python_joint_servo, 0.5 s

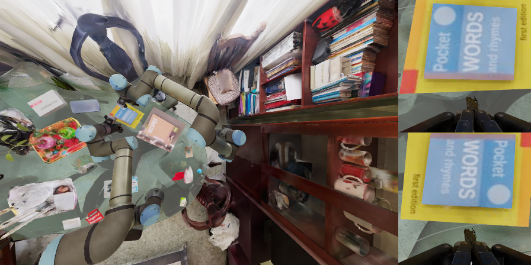R joints 120 -37 55 -108 -80 89, 686 57 30, -7 16 -98, 92 39 0, 0. L joints 73 -62 103 -139 -97 -138, 612 233 32, 7 -16 -98, -92 -39 0, 0. Camera 367 -52 996, -17 -16 -97, -59 -77 23
right.servo_j([2.095, -0.643, 0.962, -1.888, -1.403, 1.559])
right.gripper.move(0.000)
left.servo_j([1.274, -1.082, 1.795, -2.424, -1.688, -2.408])
left.gripper.move(0.000)

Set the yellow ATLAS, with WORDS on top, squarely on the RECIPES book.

right.servo_j([2.096, -0.634, 0.978, -1.915, -1.403, 1.569])
left.servo_j([1.272, -1.064, 1.804, -2.449, -1.687, -2.410])
